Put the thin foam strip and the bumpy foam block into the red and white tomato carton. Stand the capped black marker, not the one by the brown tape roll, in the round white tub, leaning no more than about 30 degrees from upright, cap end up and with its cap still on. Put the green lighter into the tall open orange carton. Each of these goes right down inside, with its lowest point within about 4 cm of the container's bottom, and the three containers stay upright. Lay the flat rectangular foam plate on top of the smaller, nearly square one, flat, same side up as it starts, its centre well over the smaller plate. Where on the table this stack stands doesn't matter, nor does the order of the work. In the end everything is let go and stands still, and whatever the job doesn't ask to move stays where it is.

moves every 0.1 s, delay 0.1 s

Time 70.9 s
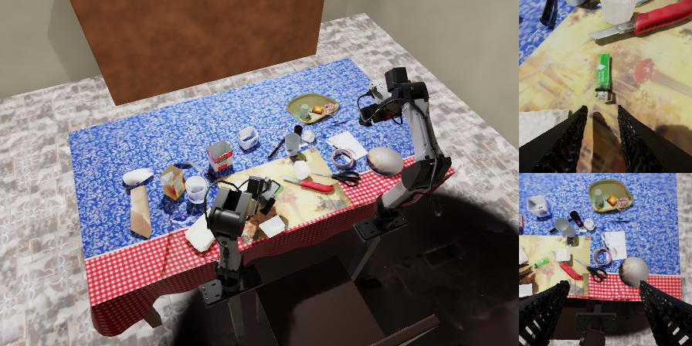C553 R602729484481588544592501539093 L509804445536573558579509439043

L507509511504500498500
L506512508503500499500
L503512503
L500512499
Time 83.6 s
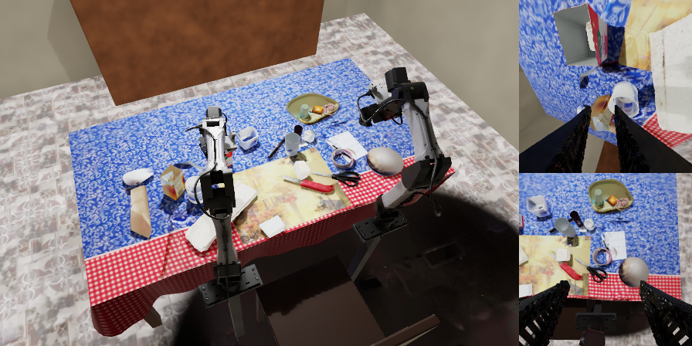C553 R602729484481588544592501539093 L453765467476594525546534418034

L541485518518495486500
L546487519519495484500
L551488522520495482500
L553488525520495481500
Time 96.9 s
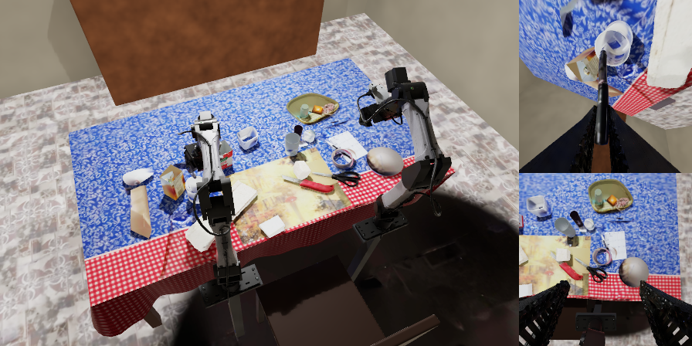C553 R602729484481588544592501539093 L436753443451587503553532421017

L500497492
L500497492
L500497492
L500497492
L500497492
L500497492
L500497493
L500496495
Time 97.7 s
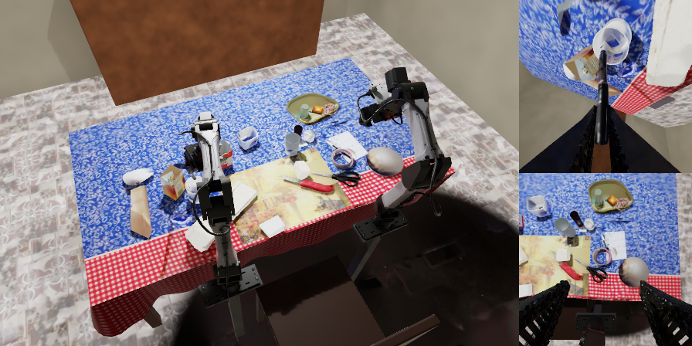C553 R602729484481588544592501539093 L436753442451587501553531421017

L500496497
L500496498
L500496499
L500496499
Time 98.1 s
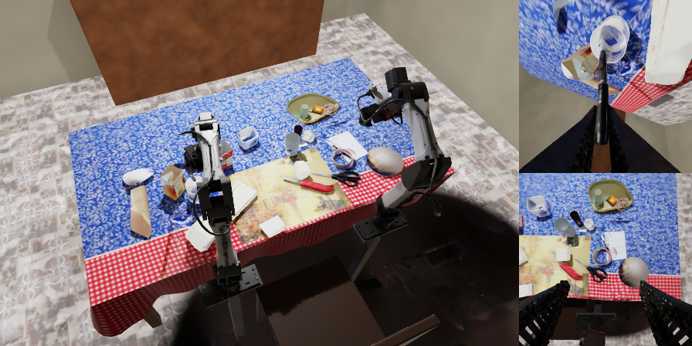C553 R602729484481588544592501539093 L436753441451587500553530420017

L500496499
L497505500499500500500
L495514500497500499500
L494523504494500498500
L495529510494500497500
L496534516493500497500
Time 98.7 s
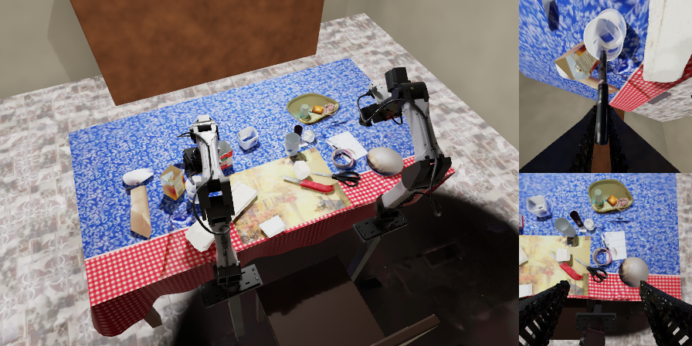C553 R602729484481588544592501539093 L435756439451587495554525419017

L497537518493500496500
L497536519494500496500
L497533519495500496500
L498528520497500496500
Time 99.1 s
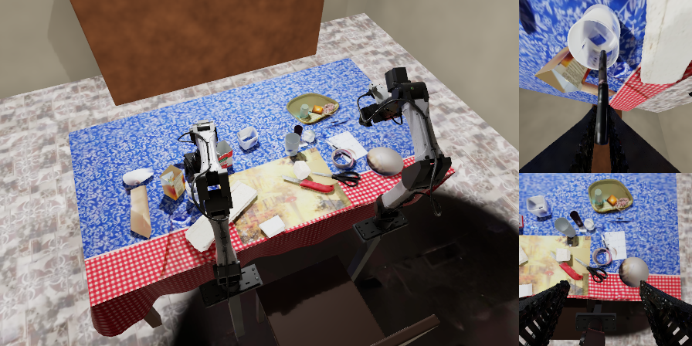C553 R602729484481588544592501539093 L434767440454587484554514417017

L498524520499500496500
L499520519500500496500
L499519518500500496500
L501515517501500496500
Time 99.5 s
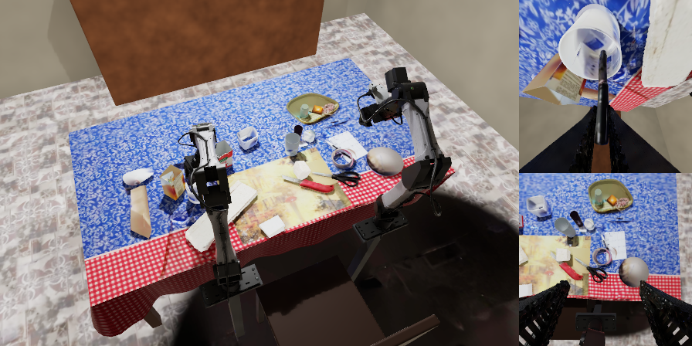C553 R602729484481588544592501539093 L432773442455587479554508417017

L502511514502500496500
L503508512503500496536
L503506512503500496536
L503506512503500497521
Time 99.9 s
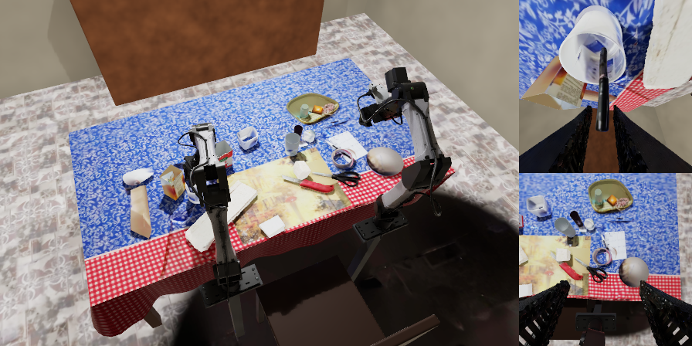C553 R602729484481588544592501539093 L432775443455586478554506416042

L503506512503500497500
L504507511503500496500
L504507511503500496500
L508497513506500498500
L513488516509500499500
L518476519515499502500
L521465520521498504500
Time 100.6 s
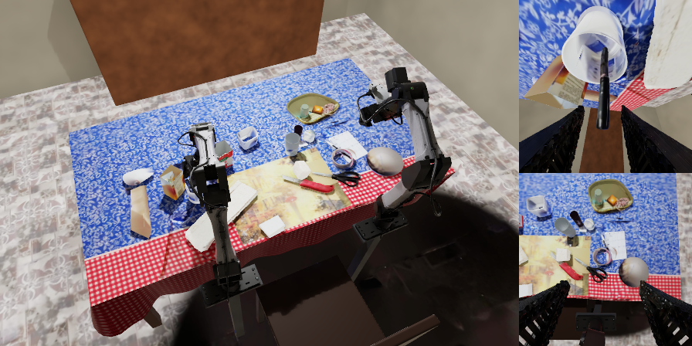C553 R602729484481588544592501539093 L432774444455587479554508416052

L520466518524491501500
L513471515526485497500
L508482512524479492500
L507488511524477489500
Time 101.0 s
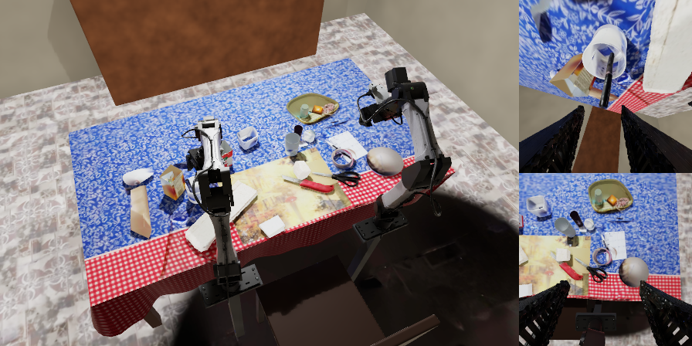C553 R602729484481588544592501539093 L437766446454588490558521421052

L507487510525476487500
L509481509527476487500
L510478507528476487540
L510479505527476487540
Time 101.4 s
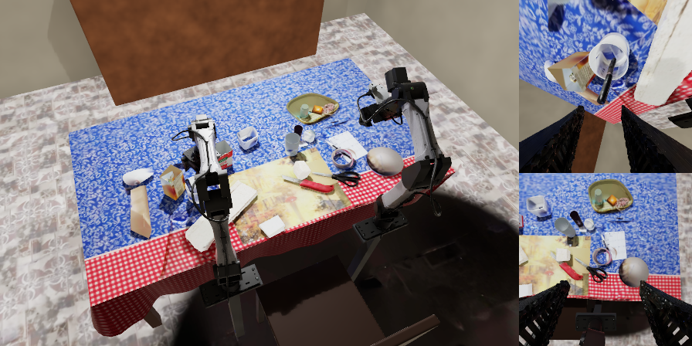C553 R602729484481588544592501539093 L437763445462592495574527439062

L510481502526477486522
L509481501525477486500
L509478498526477486500
L508475498526477486500
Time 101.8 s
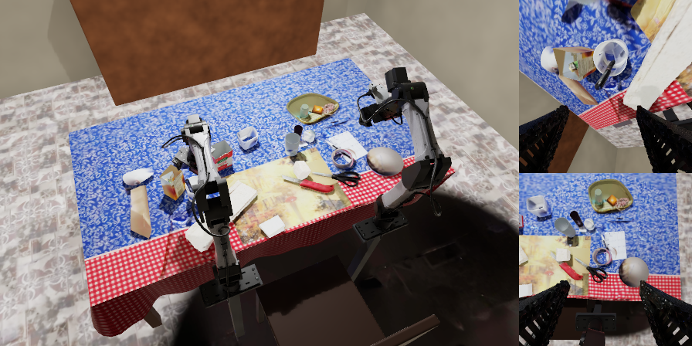C553 R602729484481588544592501539093 L437757439470595504588529462093

L508472495526477486500
L507470494526477486500
L507469491526477487500
L507468489526478487500
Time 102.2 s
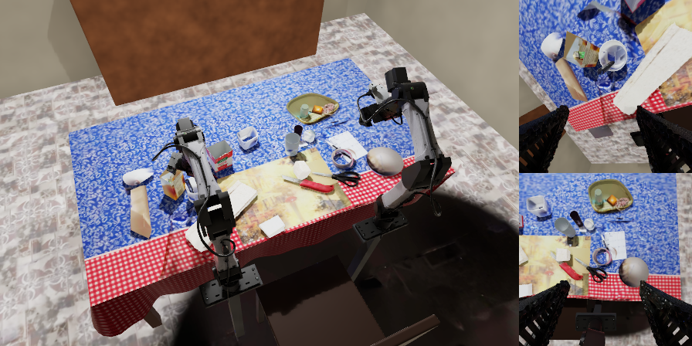C553 R602729484481588544592501539093 L437749432476596515596526488093

L507466487526478487500
L506464485526478487500
L506464483525478488500
L506465481523479488500
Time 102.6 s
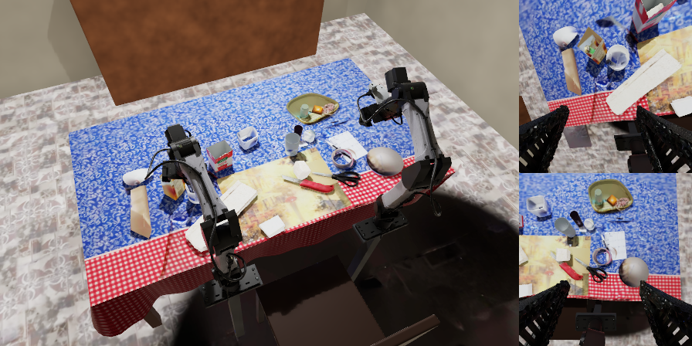C553 R602729484481588544592501539093 L436739422478593530597519515093

L508471484519483489500
L508476489516486489500
L508484499513492491500
L507488507510496493500
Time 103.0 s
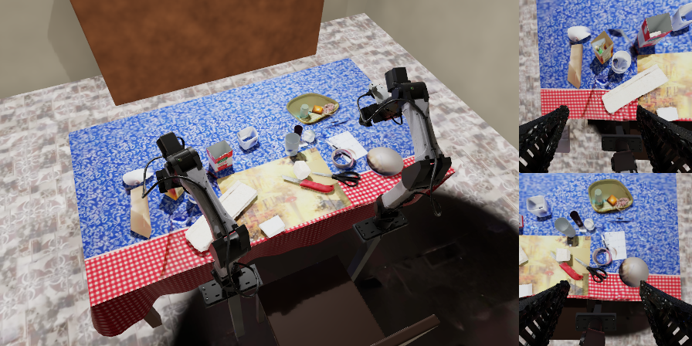C553 R602729484481588544592501539093 L436732413477590537593510535093

L507489511509499496500
L506489512509500497500
L505488513509500497500
L505488513509501497500
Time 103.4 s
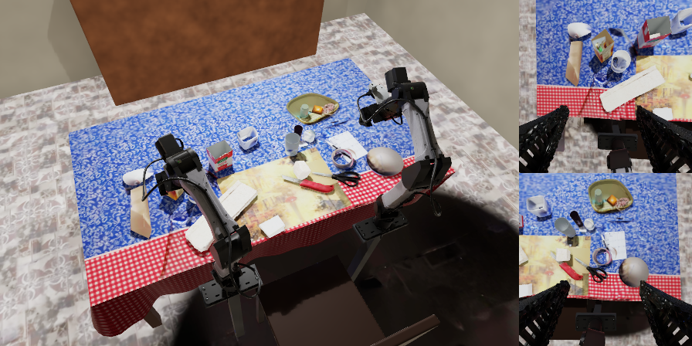C553 R602729484481588544592501539093 L436732412478590537592507538093

L505488513509501498500
L505488513509501498500
L504488513509501498500
L504488513509501498500
L504488513509501498500
L504488513509501498500
L504488512509501498500
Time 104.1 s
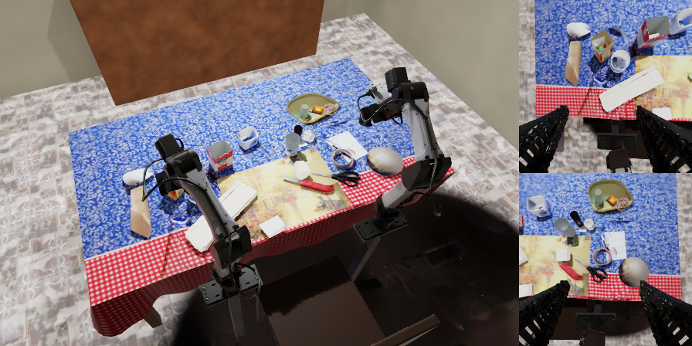C553 R602729484481588544592501539093 L437732413479590538592506538093

L503489512508500499500
L501490510507500500500
L500490509506500501500
L500490509506500501500
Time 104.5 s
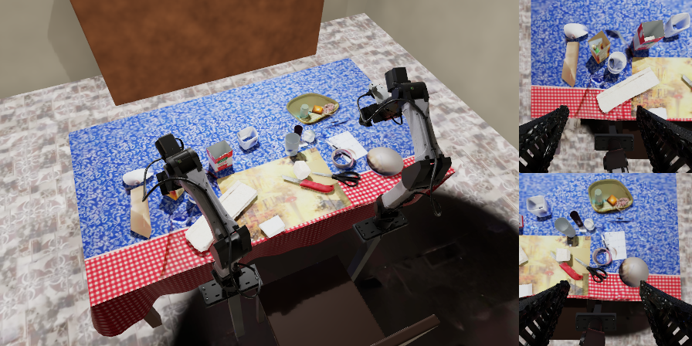C553 R602729484481588544592501539093 L438731413481590540592503538093

L499490509506500501500
L499491509506501501500
L500491508506501501500
L499491508505501501500
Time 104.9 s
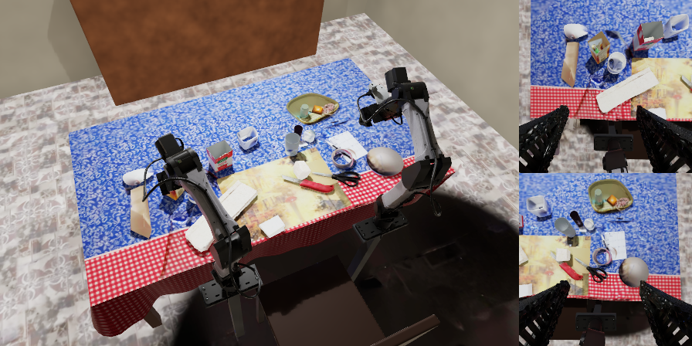C553 R602729484481588544592501539093 L438731414481590540592503538093

L499491508505501502500
L499491508505501502500
L499492508505501501500
L499492508505501502500
L499492508505501502500
L499492508505501502500
L499492508505500502500
L499492508505501501500
L498492507505500501500
L498492507505500502500
L498493507505501502500
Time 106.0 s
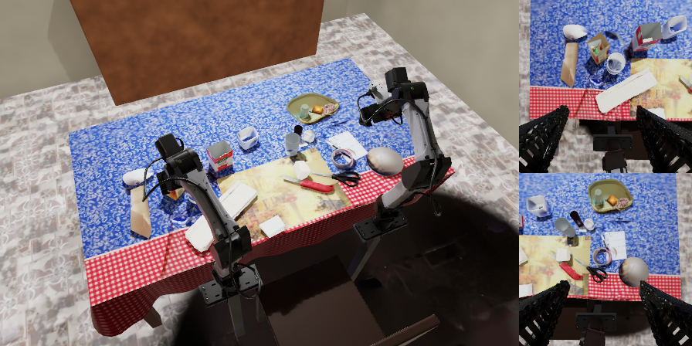C553 R602729484481588544592501539093 L438731414481589541592502538093

L498493507505501502500
L498493507504500502500
L498494508504500502500
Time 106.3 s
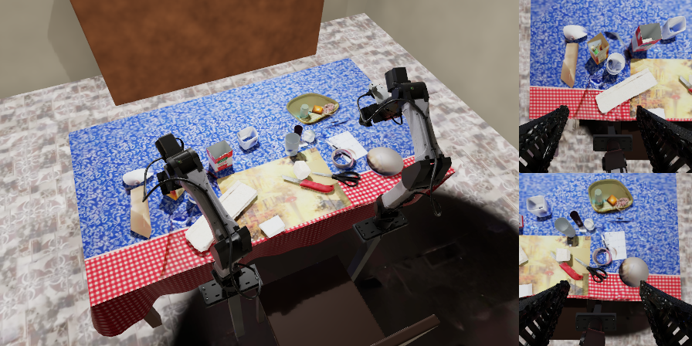C553 R602729484481588544592501539093 L438730414481589541592502538093

done
